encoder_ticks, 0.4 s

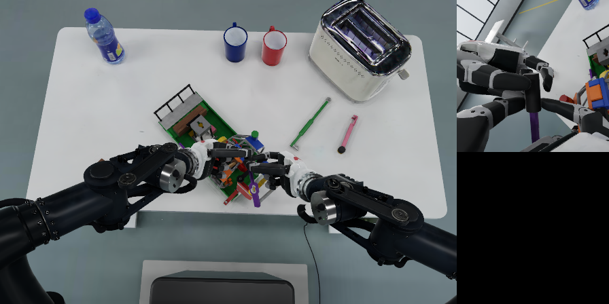R joints 113 -45 -13 111 52 -40 -28, 386 -43 293, 23 92 -31, 54 -38 -75, 14, tips -8 114 203, -9 152 205, -16 119 145, -37 123 145, -55 128 144. L joints -129 20 31 -92 -73 23 28, 398 -41 303, 10 -97 -21, 37 23 -90, 31, tips -16 118 185, -11 177 185, 1 134 131, 21 141 129, 39 150 128. Camera 182 -12 1023, 29 1 -96, 4 -100 0
3334,1540,1899,3312,2639,1587,1731,14,-8,114,203,-9,152,205,-16,119,145,-37,123,145,-55,128,144,585,2277,2405,1003,1217,2315,2370,31,-16,118,185,-11,177,185,1,134,131,21,141,129,39,150,128

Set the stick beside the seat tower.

3335,1540,1900,3312,2640,1589,1731,0,-8,113,203,-9,152,205,-16,119,145,-37,123,145,-55,128,144,584,2276,2407,1007,1220,2309,2376,0,-16,127,183,-10,169,182,1,134,131,21,141,129,39,150,128
